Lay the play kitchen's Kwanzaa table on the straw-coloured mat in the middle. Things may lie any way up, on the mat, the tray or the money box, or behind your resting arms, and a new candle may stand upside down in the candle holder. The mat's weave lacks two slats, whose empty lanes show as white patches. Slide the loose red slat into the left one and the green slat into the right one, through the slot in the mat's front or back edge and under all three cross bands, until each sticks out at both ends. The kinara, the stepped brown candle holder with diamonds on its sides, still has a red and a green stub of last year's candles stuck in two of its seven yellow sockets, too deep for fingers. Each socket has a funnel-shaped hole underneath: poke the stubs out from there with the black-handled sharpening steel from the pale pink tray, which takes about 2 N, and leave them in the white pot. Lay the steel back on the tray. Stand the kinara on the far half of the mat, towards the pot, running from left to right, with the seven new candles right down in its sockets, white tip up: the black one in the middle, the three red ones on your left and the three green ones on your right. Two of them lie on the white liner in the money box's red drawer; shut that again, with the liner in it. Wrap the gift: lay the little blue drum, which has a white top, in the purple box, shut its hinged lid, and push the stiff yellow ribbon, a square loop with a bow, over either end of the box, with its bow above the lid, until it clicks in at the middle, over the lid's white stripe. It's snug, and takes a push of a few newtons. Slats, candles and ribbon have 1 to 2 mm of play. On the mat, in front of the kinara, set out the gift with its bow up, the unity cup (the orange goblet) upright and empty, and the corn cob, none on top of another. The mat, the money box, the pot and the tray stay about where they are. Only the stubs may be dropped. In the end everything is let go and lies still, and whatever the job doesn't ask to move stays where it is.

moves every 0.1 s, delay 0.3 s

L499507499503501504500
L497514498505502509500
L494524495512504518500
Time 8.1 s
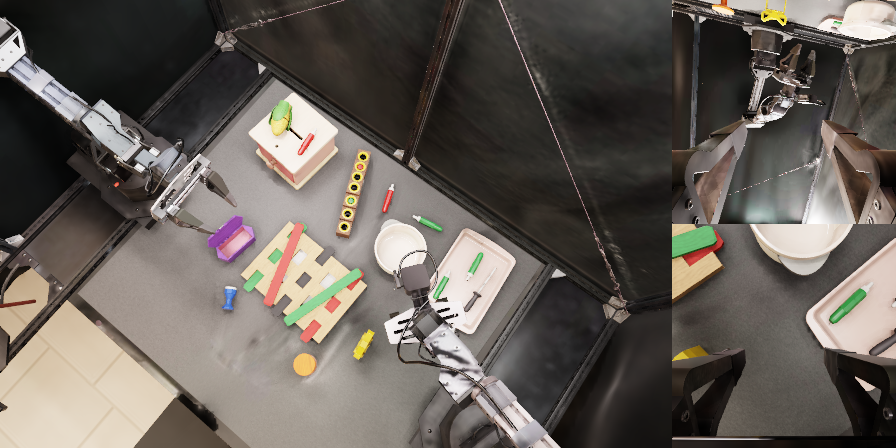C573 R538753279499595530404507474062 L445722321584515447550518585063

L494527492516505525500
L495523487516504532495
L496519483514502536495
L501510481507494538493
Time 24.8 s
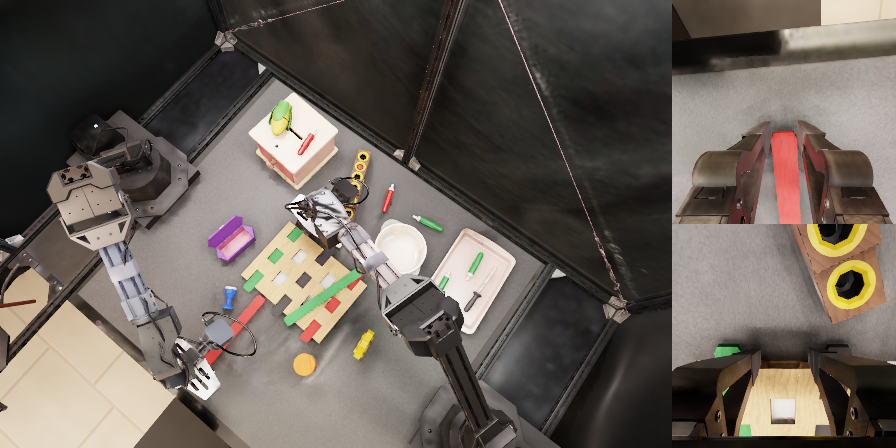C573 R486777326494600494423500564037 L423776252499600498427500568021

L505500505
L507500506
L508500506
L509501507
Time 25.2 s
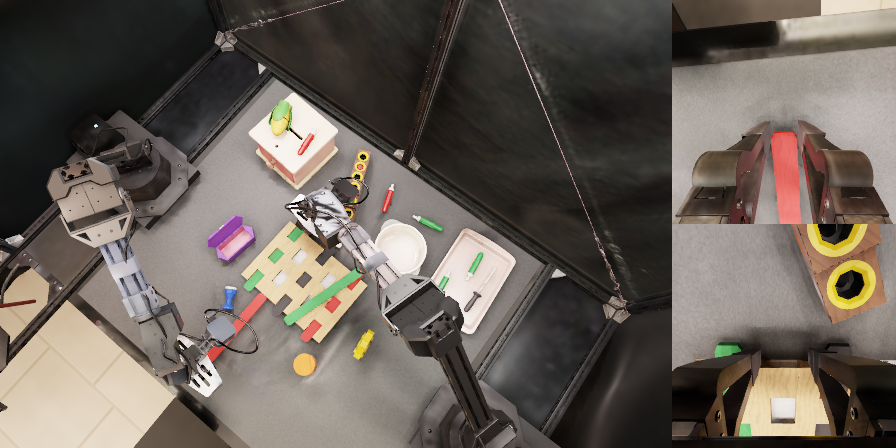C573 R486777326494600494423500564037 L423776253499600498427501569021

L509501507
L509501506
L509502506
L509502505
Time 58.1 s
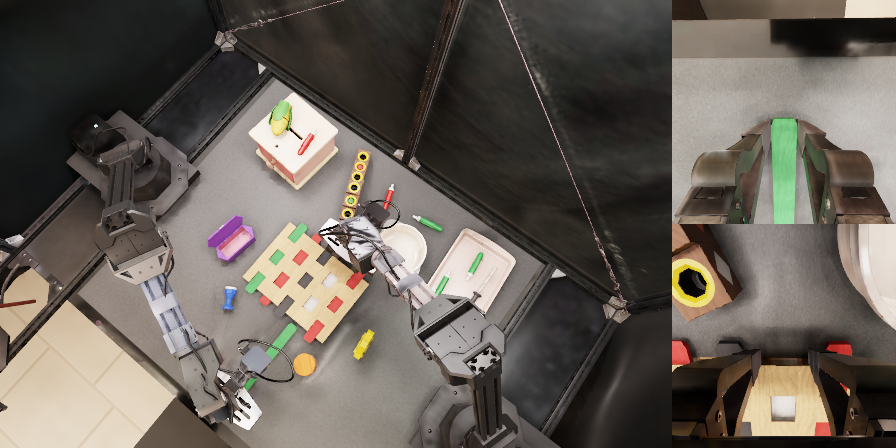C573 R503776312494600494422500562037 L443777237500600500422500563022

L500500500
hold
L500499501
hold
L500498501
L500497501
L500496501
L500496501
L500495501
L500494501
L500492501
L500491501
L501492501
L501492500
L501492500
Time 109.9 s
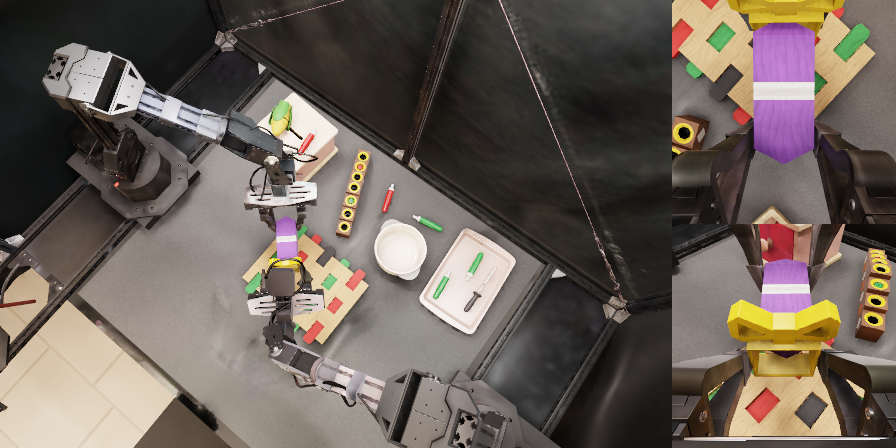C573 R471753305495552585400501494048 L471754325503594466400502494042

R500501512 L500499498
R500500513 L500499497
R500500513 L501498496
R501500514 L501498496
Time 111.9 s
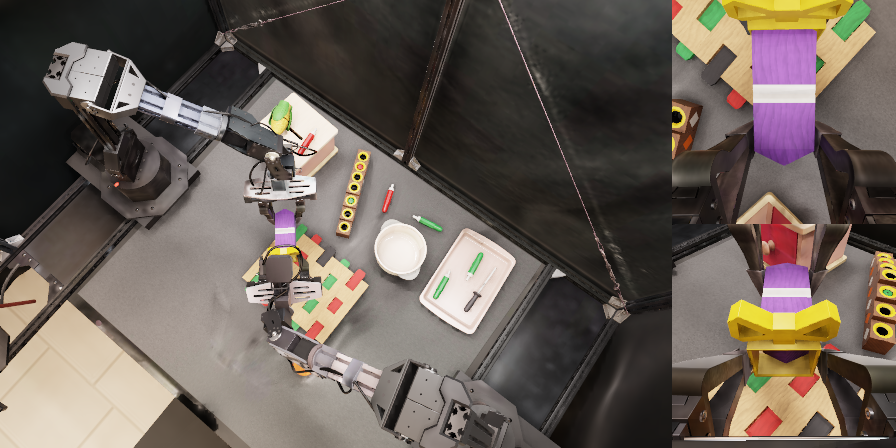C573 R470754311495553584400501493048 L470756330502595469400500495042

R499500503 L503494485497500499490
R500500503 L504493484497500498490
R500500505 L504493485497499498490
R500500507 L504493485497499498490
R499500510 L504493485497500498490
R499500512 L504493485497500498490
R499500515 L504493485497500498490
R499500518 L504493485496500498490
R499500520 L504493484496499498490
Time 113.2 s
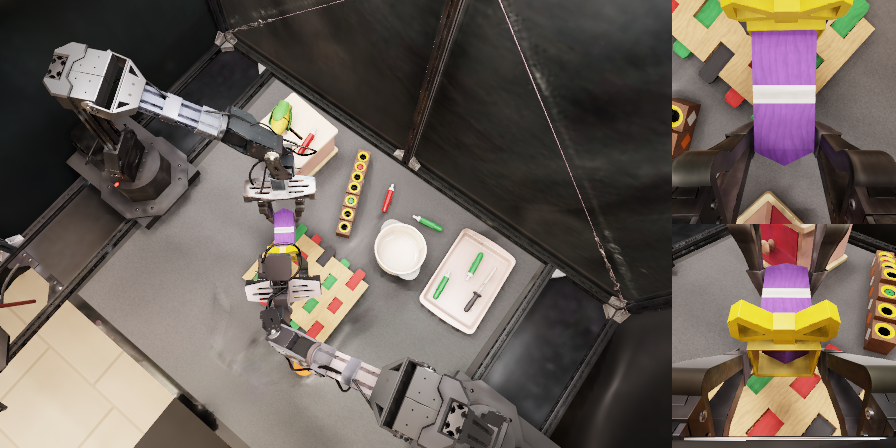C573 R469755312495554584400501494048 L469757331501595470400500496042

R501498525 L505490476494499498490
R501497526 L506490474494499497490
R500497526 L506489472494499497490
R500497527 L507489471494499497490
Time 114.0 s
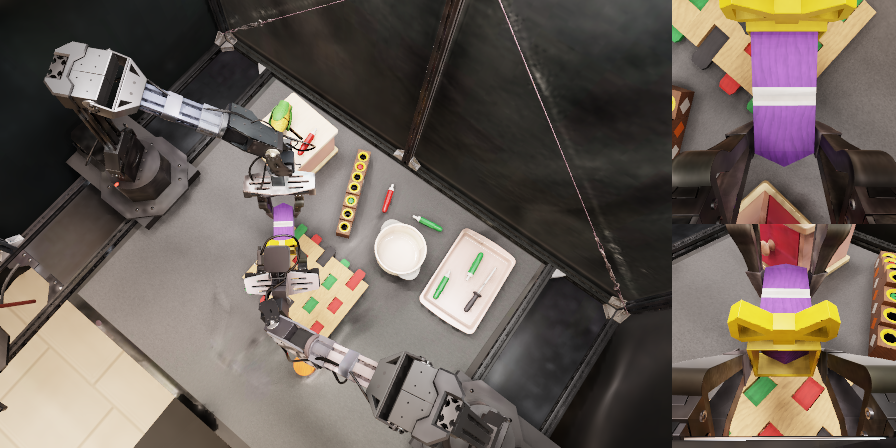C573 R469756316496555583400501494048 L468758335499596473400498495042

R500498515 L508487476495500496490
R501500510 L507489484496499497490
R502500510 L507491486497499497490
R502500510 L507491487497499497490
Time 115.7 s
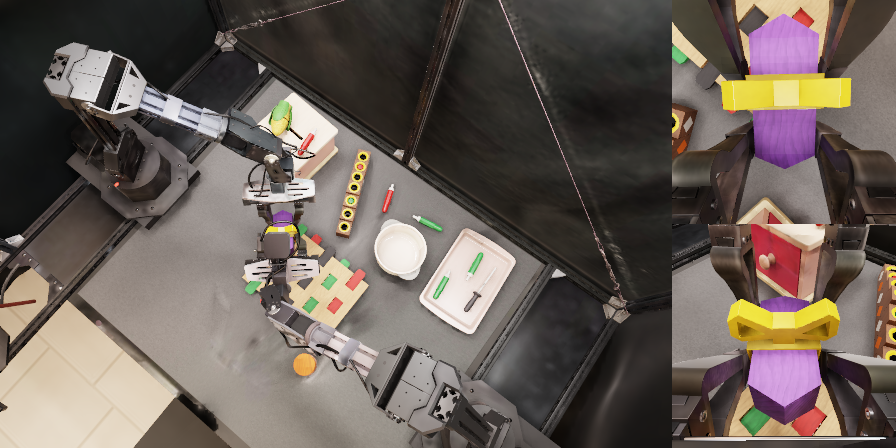C573 R469755323495554584400501493048 L469757329500595469400499495042

R502500510 L506491488497500497490
R502500510 L506491488497500497490
R502500510 L506491488497500498490
R501500509 L506491489497500497490
R501500508 L507491489497500497490
R502500508 L507491489497500497490
R502500508 L507491489497499497490
R502500508 L507491489497499497490
R502500508 L507491489497500497490
R502500508 L507492489498500497490
R502500508 L507492489498500497490
R502500508 L507491489497500497490
R501500507 L507491489497500497490
R501500507 L507492489498499497490
R501500507500500501515 L507492489498499497490
R501500507500500501515 L506492489498500497490
R501500507500500500513 L507492490498500497490
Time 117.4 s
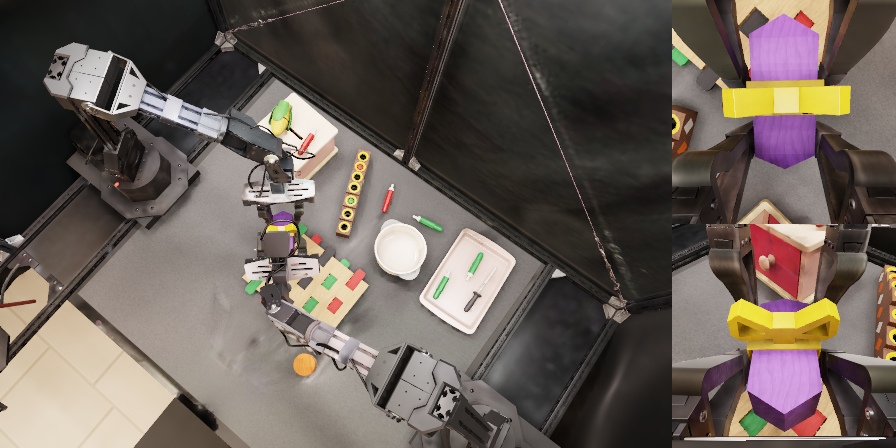C573 R469754323495554584400501493048 L469757329501595468400499495042

R500502504 L507493497
R501502503 L507493498
R500503502 L505494498
R500503501 L504494497
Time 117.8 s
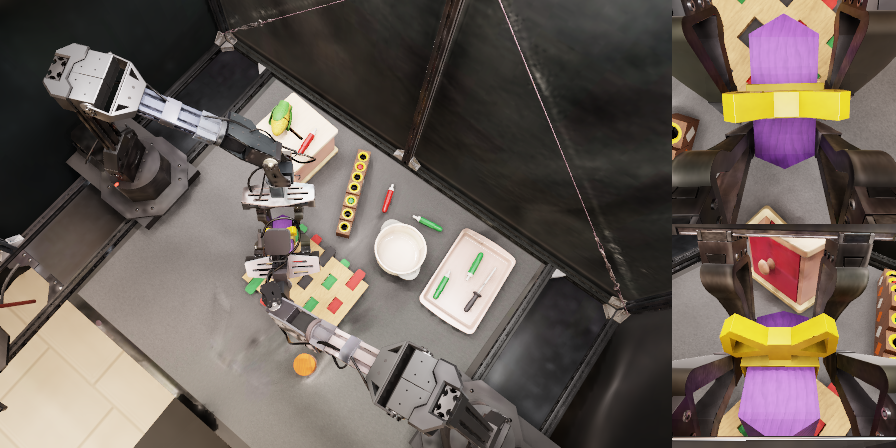C573 R469754324495553585400501493062 L469756326501595468400500496042

R500503501 L505494497
R501502499 L504495497
R500500496 L504495497
R501495489 L505494497
R501491481 L504494497
R502484471 L503496498
R500479463
R504472457 L499501504
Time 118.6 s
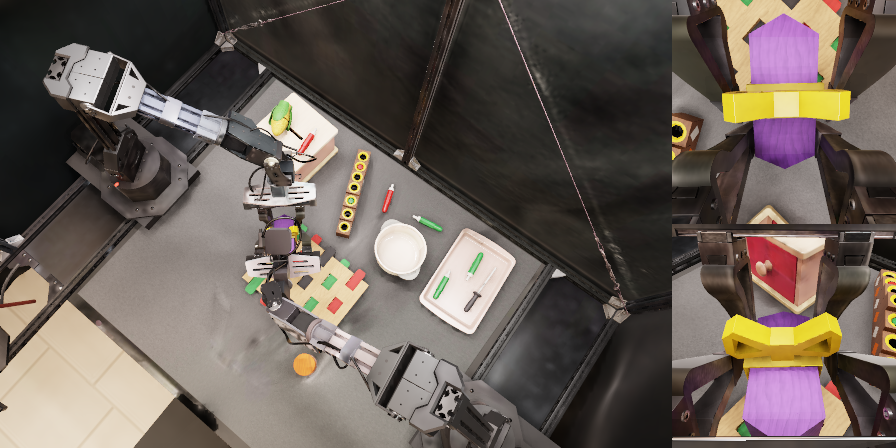C573 R470752324496553585400501494062 L470755325503594466400501495042

R509467455 L500501504
R520464452 L499501503
R528463450500499500500 L500501503
R537469447 L500500499501496502490
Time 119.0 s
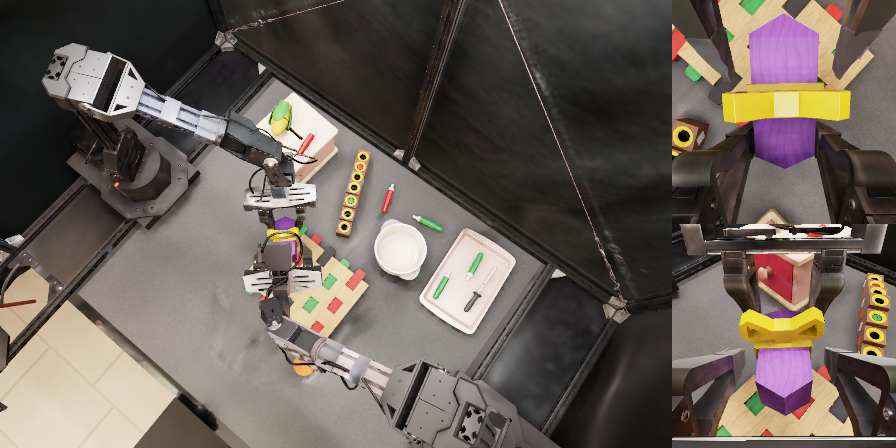C573 R471741312495552585400500494062 L471754325504594466400502495042

R543475446 L501499494502493502490
R551487447498499498500 L503499482504486503490
R555495449498499497500 L504500470506481503490
R555508455498499497500 L503505459506476502490
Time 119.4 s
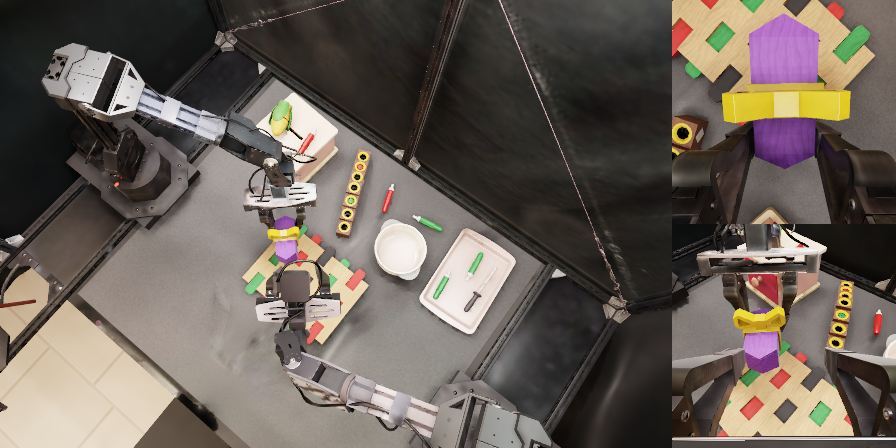C573 R481728298494551586400499494062 L471754325504594467400501492042

R554517461498499497500 L502510453506474502490
R541522472498500497500 L501516452504475500490
R530523481499500497500 L500521453503477499490
R516519489499499496500 L499525464502484498490
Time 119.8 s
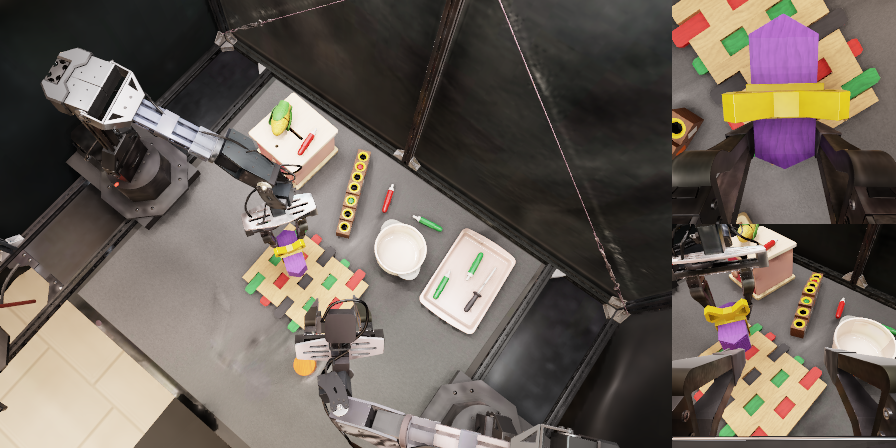C573 R499724282494552585400498494062 L472754315508596474407498464042

R507514494499499496500 L498527474501490498490
R502511496499499496500 L499523488500495499490
R501511496499499497500 L498519495
R502511496499499497500 L496515501
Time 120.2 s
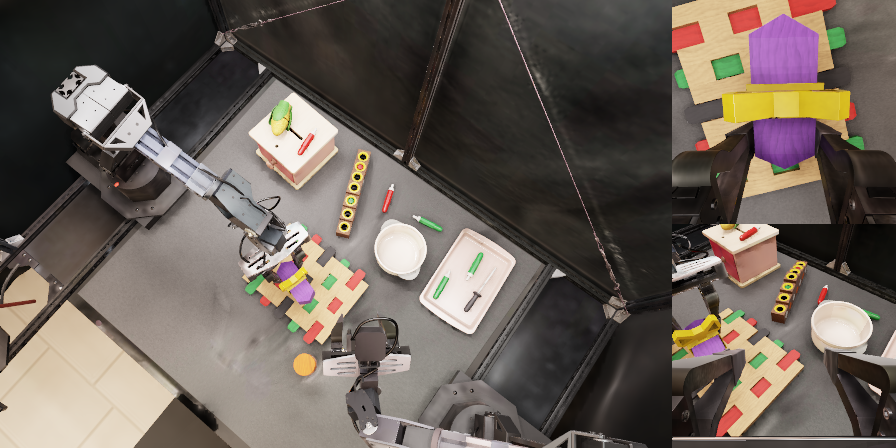C573 R509728277494552585400498494062 L472761301515597480420500440042

R501510496499499497500 L494511501
R500509497499499497500 L493509502
R500506498 L493508502
R500504499 L493509502502500502490
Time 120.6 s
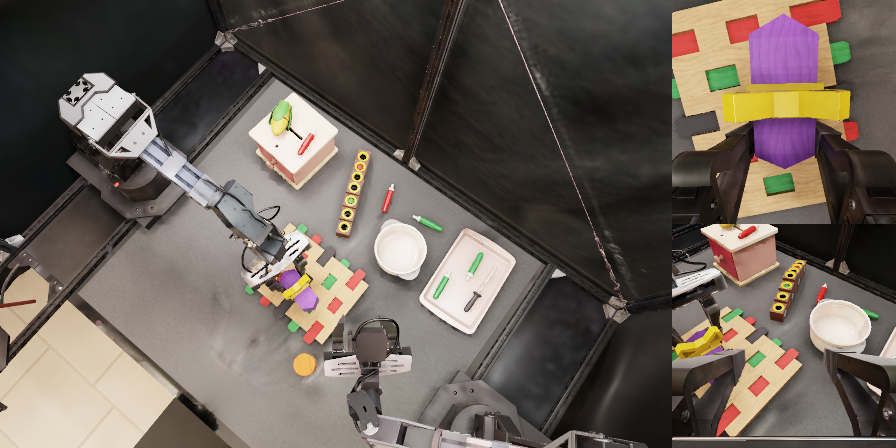C573 R509729276494552585400499494062 L473764298518596479422501437042

L494508501
L495506501
L497503500
L498502500
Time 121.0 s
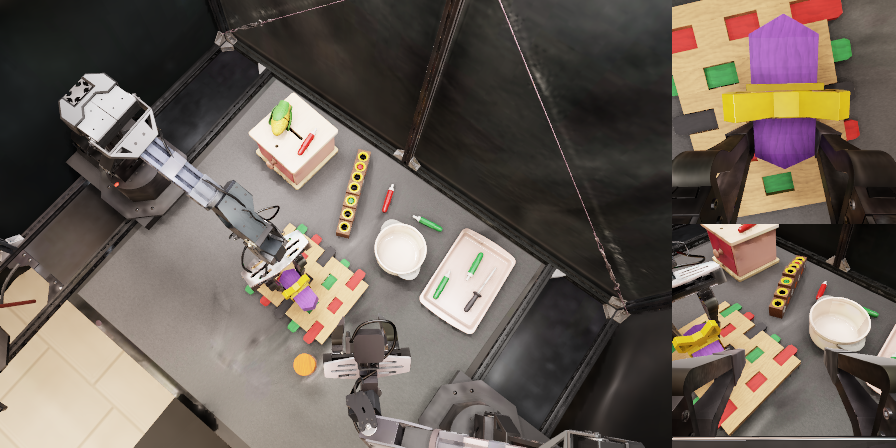C573 R509730276495553585400501493062 L473765298518596480422501437042

hold
hold
hold
hold
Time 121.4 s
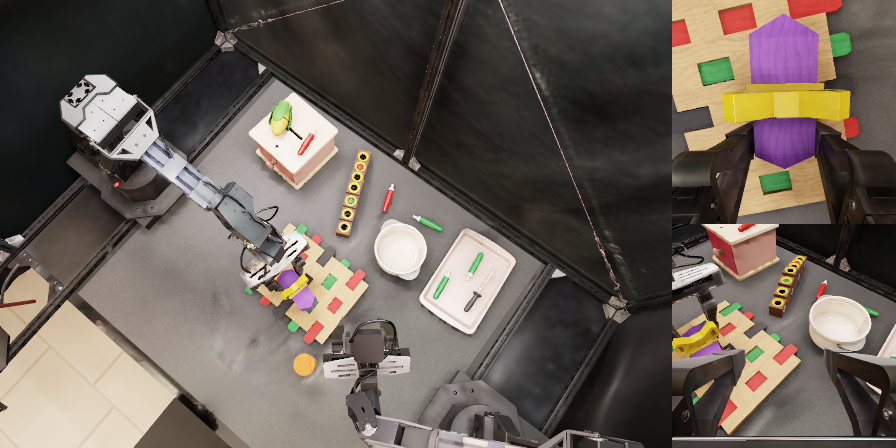C573 R509730276495553585400501493062 L472766298517597481422501437042

L500504500500501501490
L499507501501501502490
L499512501502501503490
L500515502502502503490
L502512501
L504507500
L505502500
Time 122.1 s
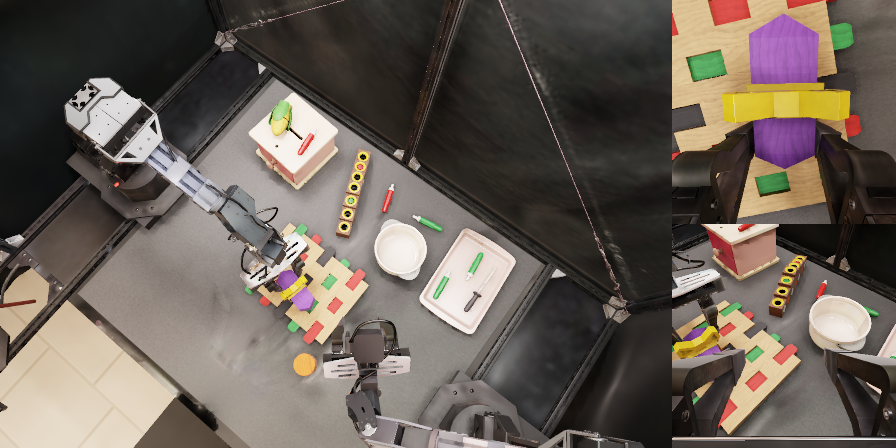C573 R509730276495553585400501493062 L471770299513598482422499438042

L504500500
L504499500
L504499501
L504498501
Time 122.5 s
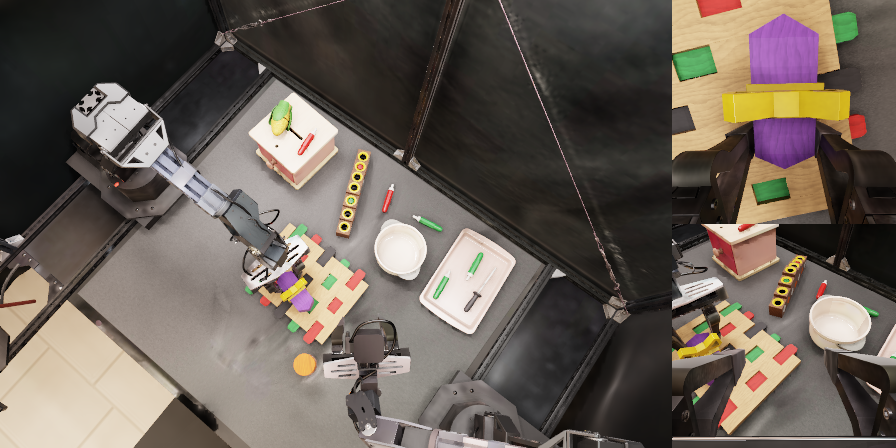C573 R509730276495553585400501493062 L470773299512598483421499439042

L504498501
L503499500
L503499500
L503498500
L503498500
L502498500
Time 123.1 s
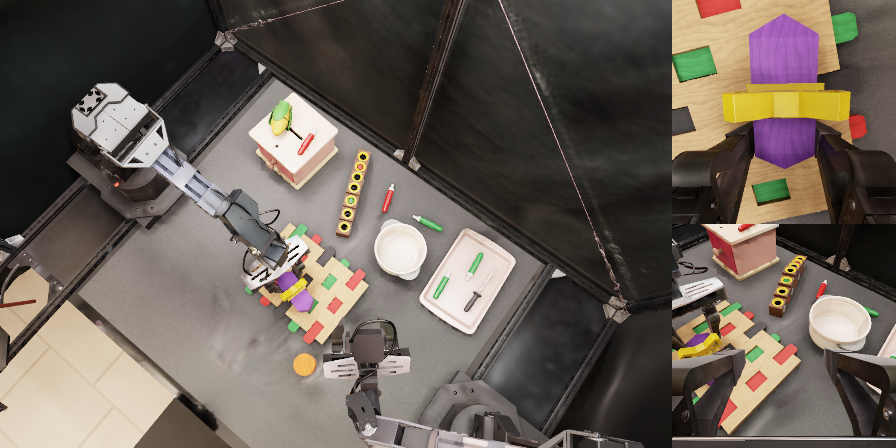C573 R509730276495553585400501493062 L470773299512598483421499439042

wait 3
L500500500500500500517
L500500500500500500517
L500500500500500500515
hold
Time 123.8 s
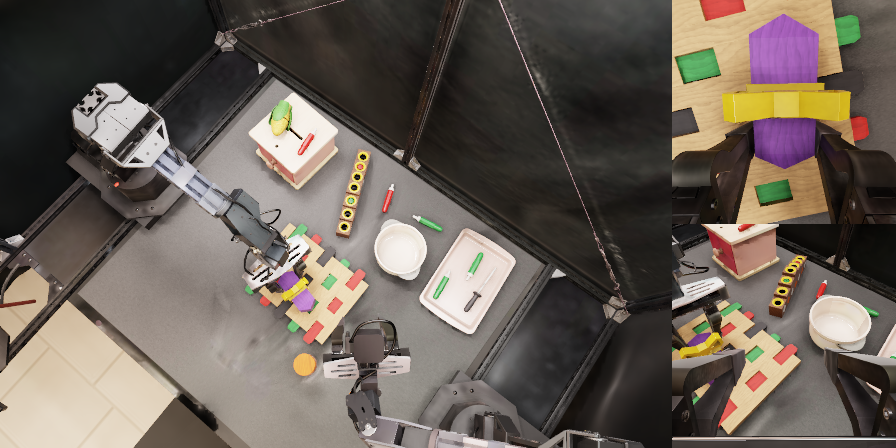C573 R509730276495553585400501493062 L471773299512598483421499439043

hold
hold
hold
R507499505498503500500 L500497500
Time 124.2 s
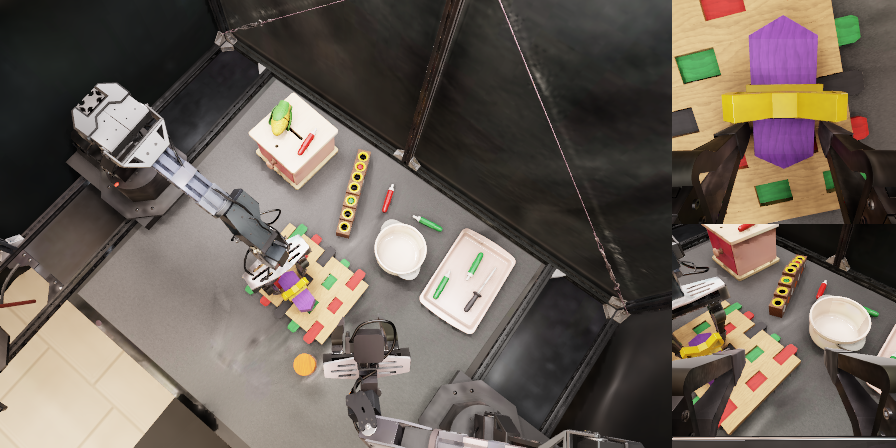C573 R509730276495553585400501493062 L471773299512598483421499439057

R515498510497505499500 L500494500
R534504521493511499491 L499483501
R549510528490516499491 L499472502
R563522529488521500486 L505460505501502499500
R568530525488522501491 L511453508502504499500
R569536517488522502487 L523452518504510499500
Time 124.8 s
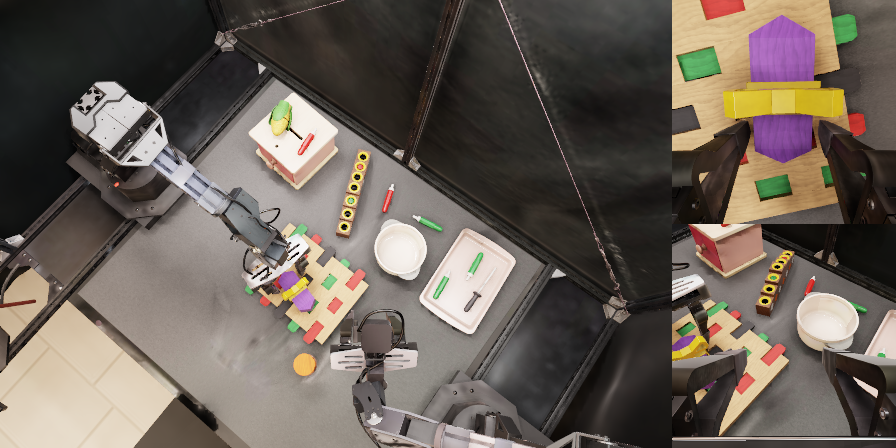C573 R516731280501558582400502500057 L471770299512598483421499439057

R570538510488523503491 L534454527505515498500
R568541501488523505491 L543464540507519499500
R567544495489523506495 L547472548508522499500
R560547488490522507500 L545486554509523501500
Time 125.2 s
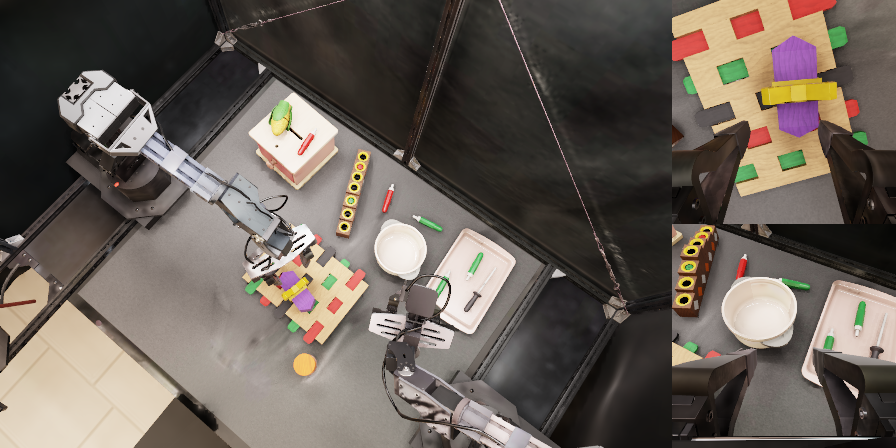C573 R539742288521568570403503526042 L476756302511598485415501447057

R554548483491521507500 L543493557508523501500
R537540483493515506500 L539501560508523502500
R524531486495510504500 L536505562507523503500
R510518491497504502500 L532513562506523503500
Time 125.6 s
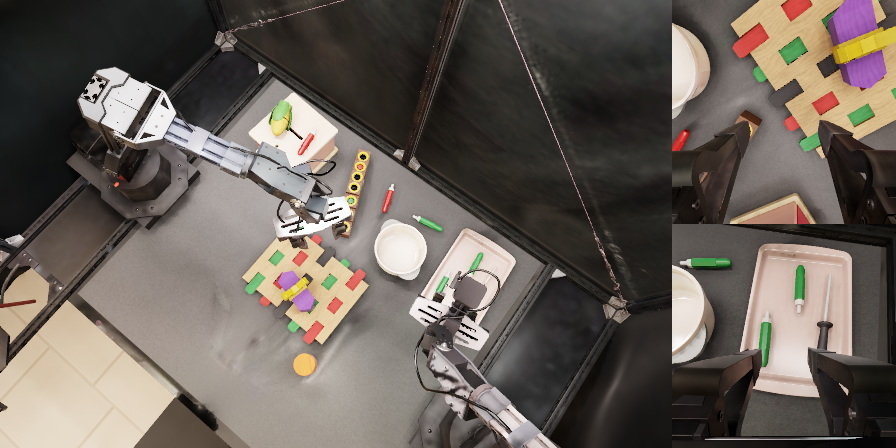C573 R561757286533578553414502551035 L491747319509599491403507475057

R505509495 L529518563505522504500
R503504497 L522527556504518504500
R503503498 L517533549504516503500
R503502498 L510530533502510501500
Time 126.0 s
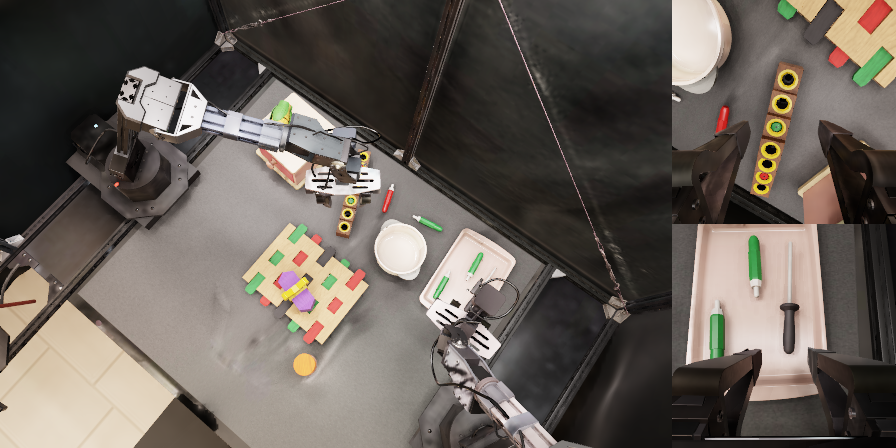C573 R569766283534582545420501560035 L504750341504600497400504506057

R503501498 L506524519502506500500
L503513507501503500500
L500506503
hold
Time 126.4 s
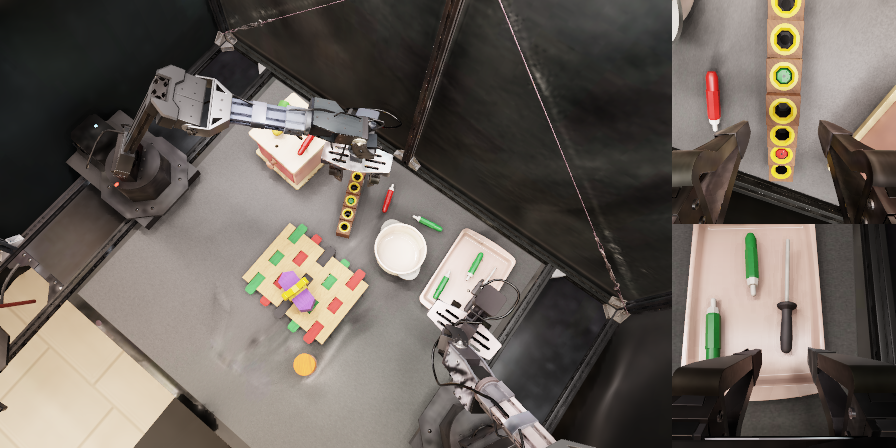C573 R569767282535582545420501560035 L509760357500600500403500523057

hold
hold
hold
hold
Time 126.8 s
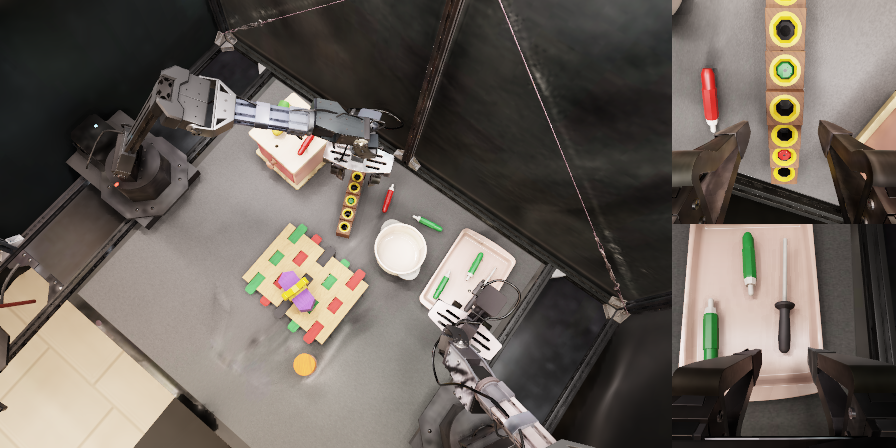C573 R570767282535583544420501561035 L510763358500600500403500525057

R500502502
R501504502
R502505503
R502505503
R502506503
R501506503
R501505503
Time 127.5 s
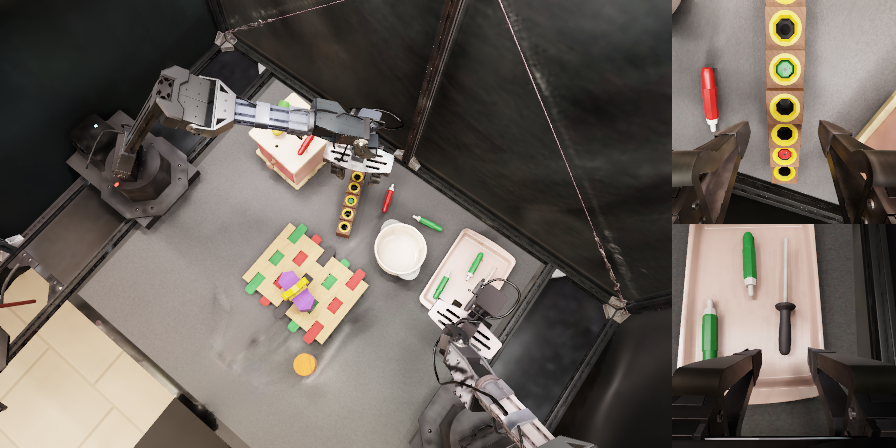C573 R570768283535583544420501560035 L510763358500600500403500525057

R502505502
R502505503
R502505503
R501505503
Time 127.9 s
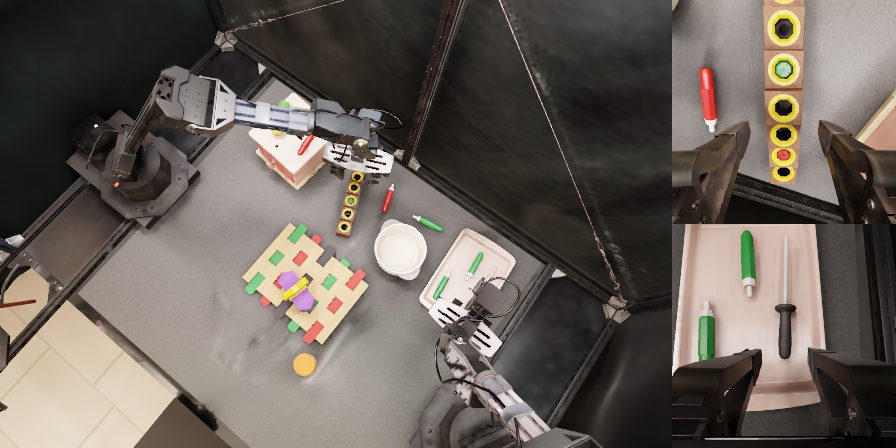C573 R571770284535583545420501560035 L509763358500600500403500525057

R502505503
R502506503
R501506504
R501506504
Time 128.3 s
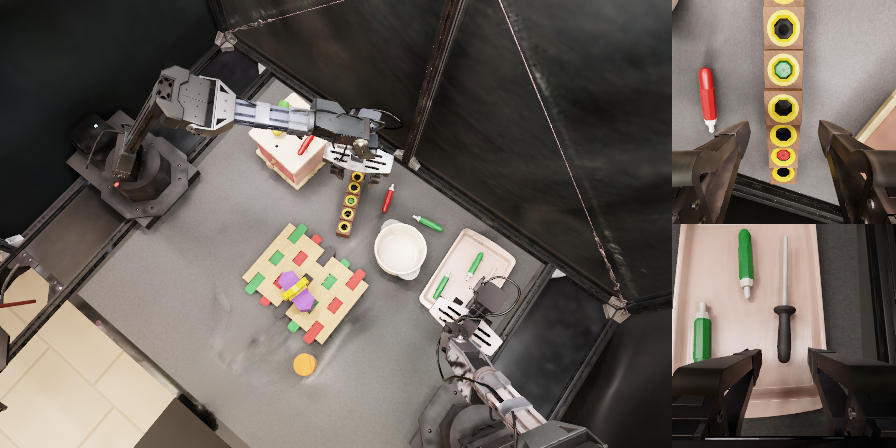C573 R571771284535583544420501560035 L509763358500600500403500525057

R501504503
R501504504
R502504504
R501505505
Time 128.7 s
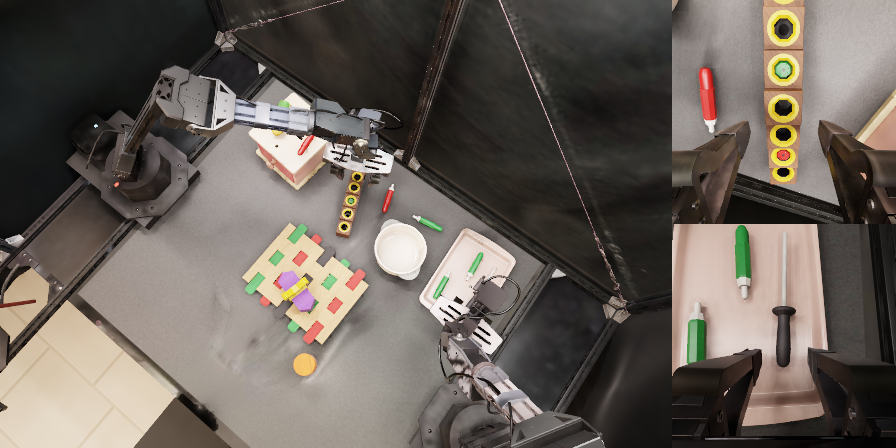C573 R572773285535583544420502560035 L509763358500600500403500525057

R501504505
R500502505
R499503505
R499503505
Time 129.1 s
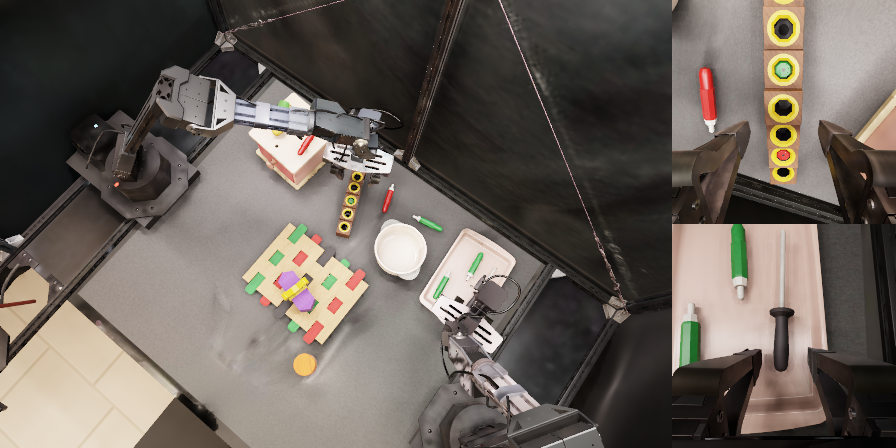C573 R573775285535583544420502560035 L509763358500600500403500525057

R499504504
R499505504
R500500500
R500500500
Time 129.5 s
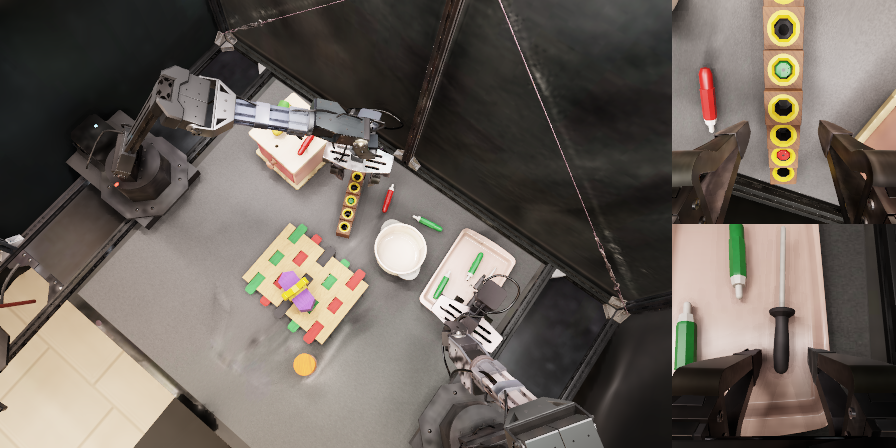C573 R573776286535583544420502560035 L509763358500600500403500525057

R500500500
hold
hold
L501503500
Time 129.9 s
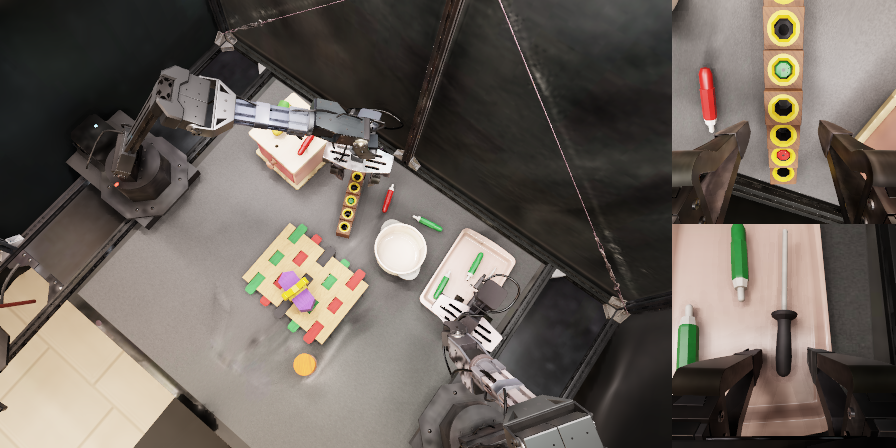C573 R573776286535582545420501560035 L509763358500600500403500525057

L500507500
L501515500
L500524500
L499528500
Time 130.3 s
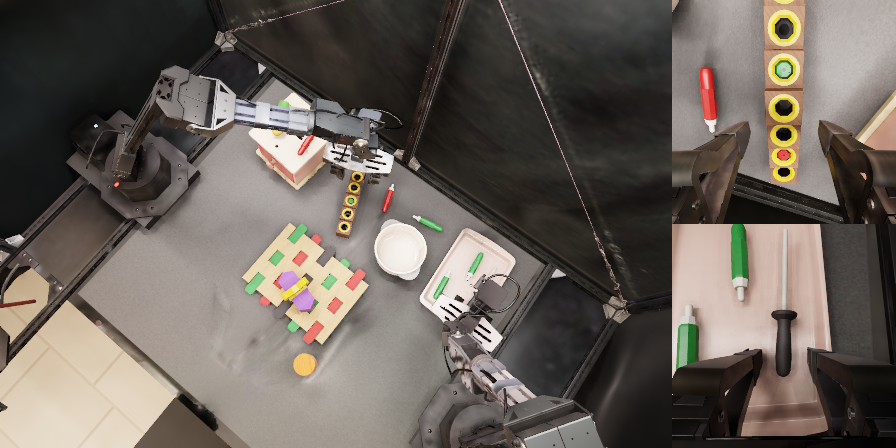C573 R573776286535583545420501560035 L510763358500600500403500525057

L498530500
L498524499
L498519499
L498514500
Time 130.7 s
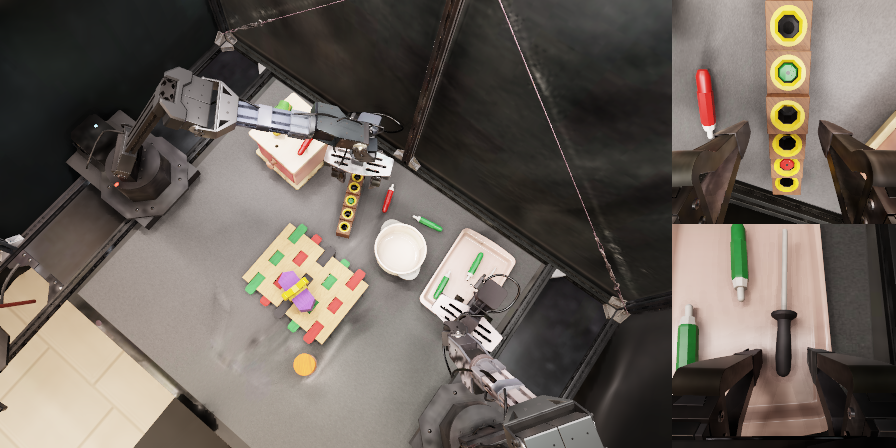C573 R573776286535583544420501560035 L510768358502600500403502525057

L497511500
L497509500
L497509500
L497509500
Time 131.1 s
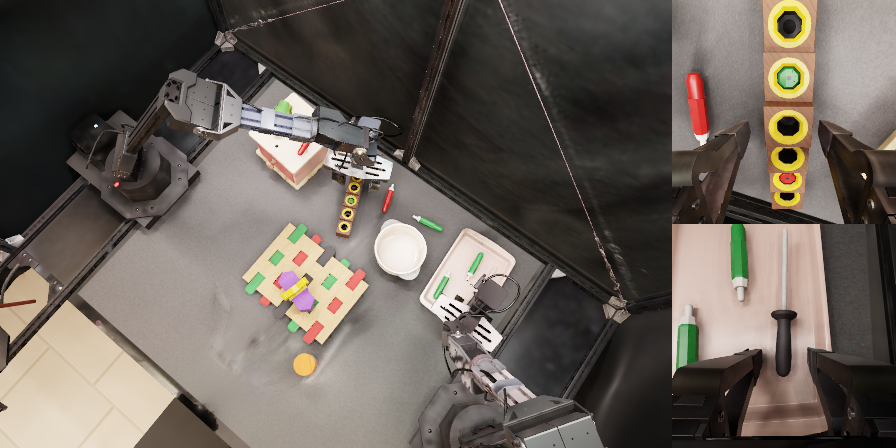C573 R573776286535583544420501560035 L510772358502600500403502525057

L497508500
L498506500
L499503500
L499502500
hold
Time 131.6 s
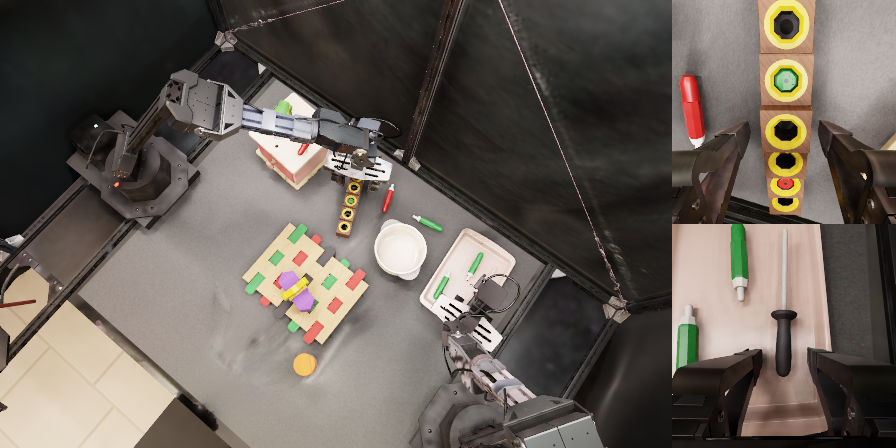C573 R573776286535583544420501560035 L510773358501600500403501525057

hold
hold
R500500501500500500465 L500500500500500500460
R500500500500500500465 L500500500500500500460
R500500500500500500478 L500500500500500500460
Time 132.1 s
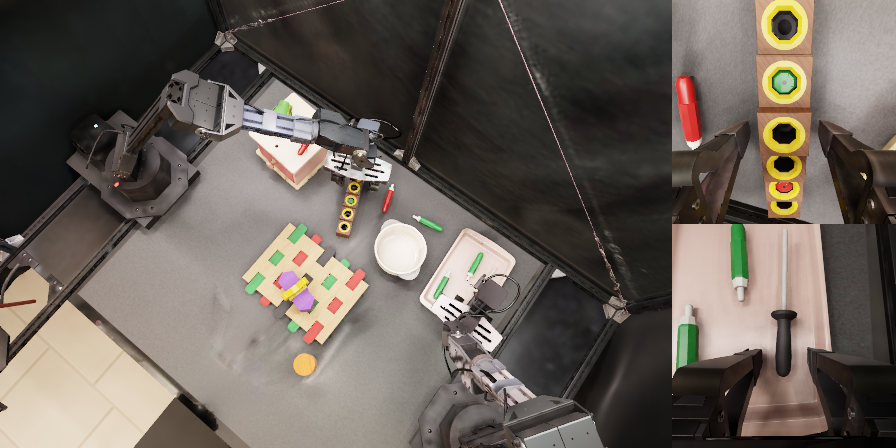C573 R573776286535583544420501560035 L510774358500600501403500525057

R500499500500500500488 L500500500500500500468
R500499500500500500488 L500500500500500500468
R500500500501500500488 L500500500500500500468
R500497501 L500497500
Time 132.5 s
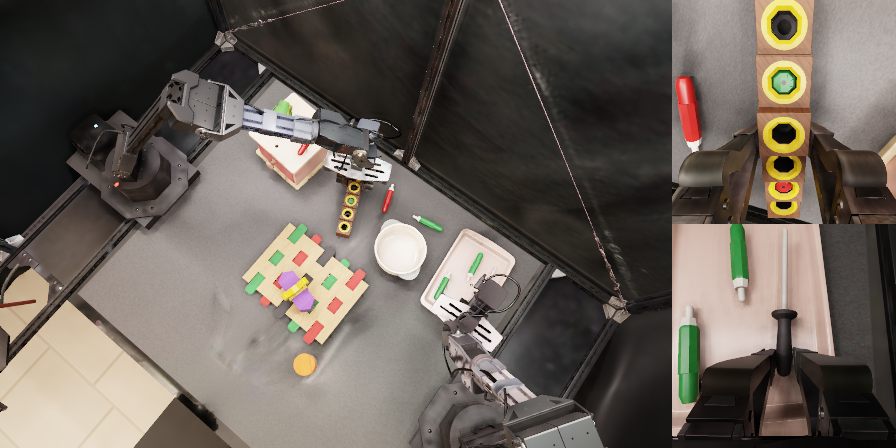C573 R573776286535583544420501560012 L510774358500600500403500525032

R500494500 L500494500
R500488500 L500488500
R500482500 L501481500
R500482500 L503477500
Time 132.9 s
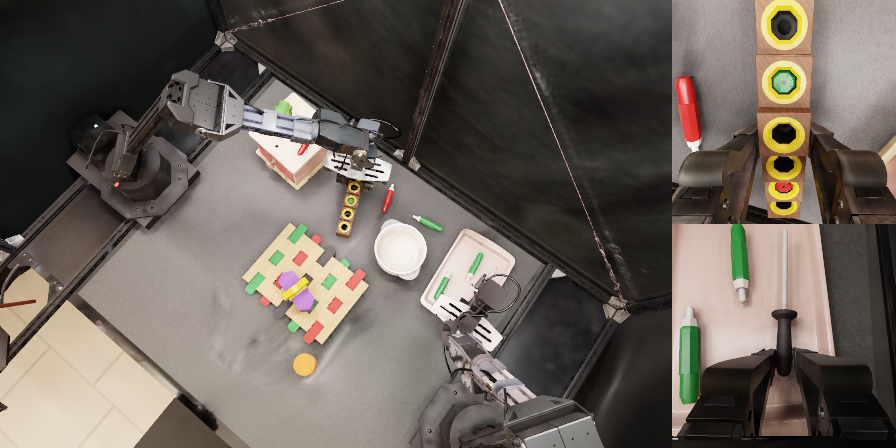C573 R573776286535583544420501560012 L509774358500600500403500525032

R499484502 L506474499500500497490
R498490503 L508476499500500496490
R498494503 L509479499500500495490
R498497504 L508482500500500495490
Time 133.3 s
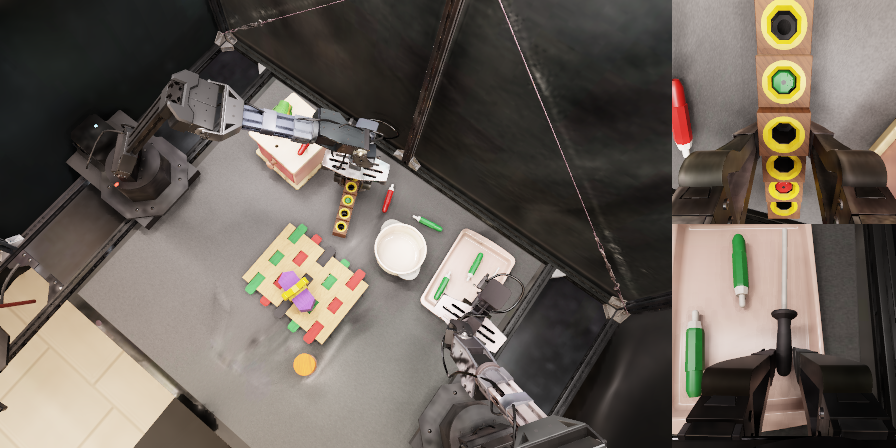C573 R574771285535583544420502560012 L507773358496600501403496525032

R497497504 L509483500500500495490
R498497505 L508485500500500496490
R498497505 L507485500500500496490
R498498503 L507487500500500496490
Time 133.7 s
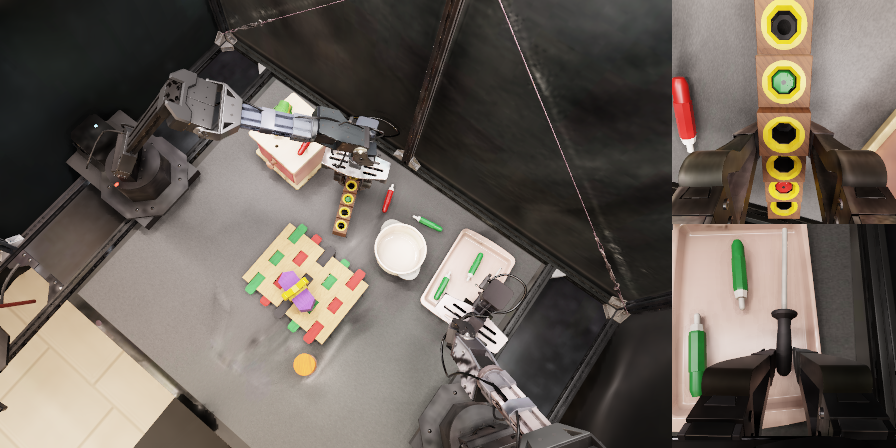C573 R574770285535583544421501561012 L507771358496600500403496525032

R499498502 L504492500
R499499501 L503496500
R499499501
hold
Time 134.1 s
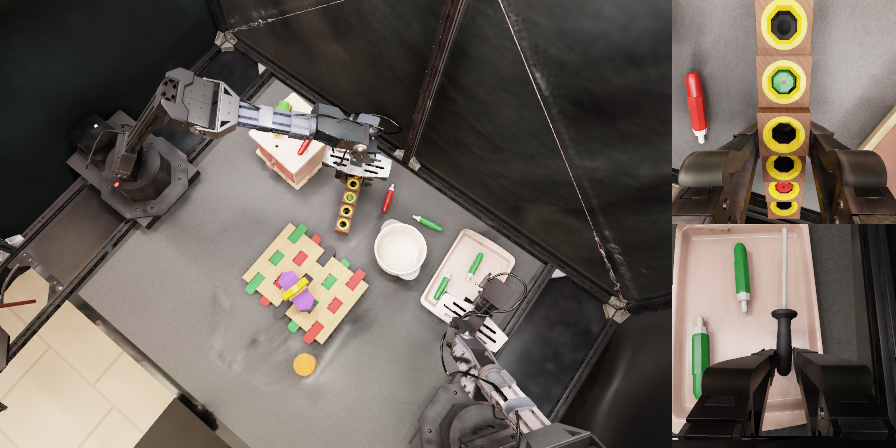C573 R574770286535583544421501561012 L509768358499600500403499525032

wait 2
L502492497499501500490
L506483495497502500490
L514470483491506498490
L520461473486511496490
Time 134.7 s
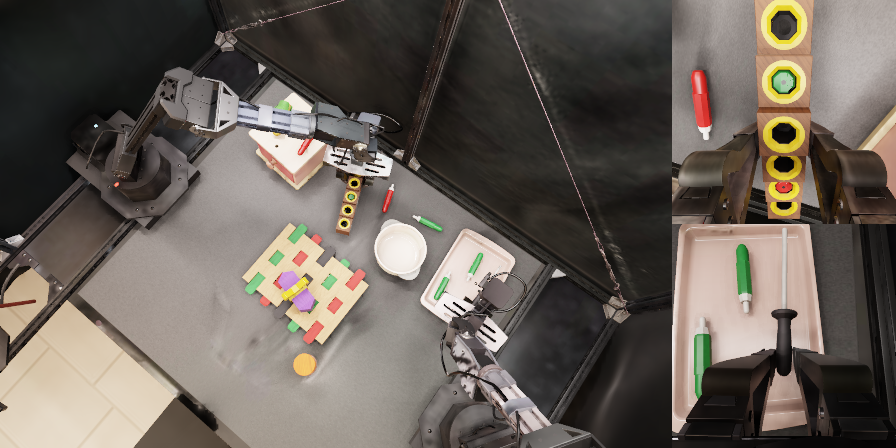C573 R574769286535582545420501561012 L510767358500600500403500525032

L528464458479518493490
L533471447473523490490
R498495499498499497490 L535482441469526486490
R496490499497497495490 L536486440468527483490
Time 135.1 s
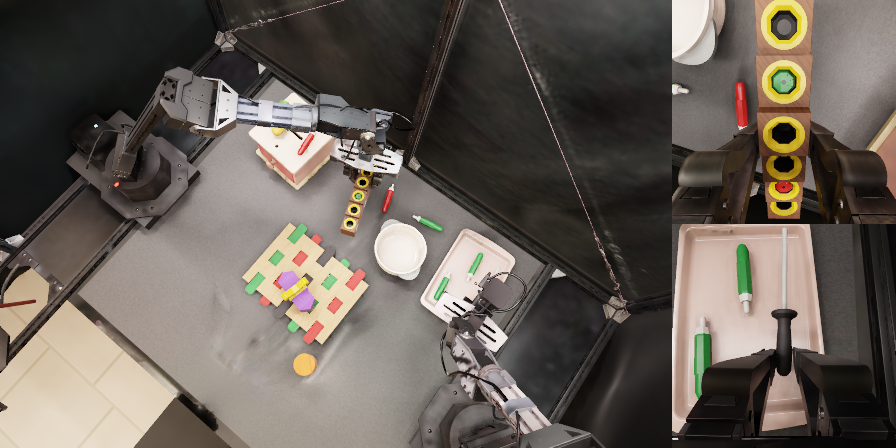C573 R574769286535582545420501561012 L516755351505599489407509535032

R490486493495492489490 L537488443468526479490
R485486487492489485490 L537489446468525476490
R481490482491484479490 L537493453468521472490
R481494479490482476490 L537496458468518469490
